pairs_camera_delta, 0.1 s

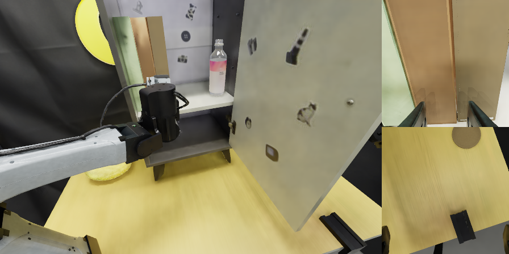R 416 39 385, 8 47 88, 99 2 -10, 98. L -107 -84 508, -28 -50 82, 96 -14 25, 36. Camera 581, -5 -83 -56

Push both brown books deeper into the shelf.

L: position x=+2 y=-22 z=+10 rotation rx=+1.6 ry=+2.8 rz=-1.1 grip=-1
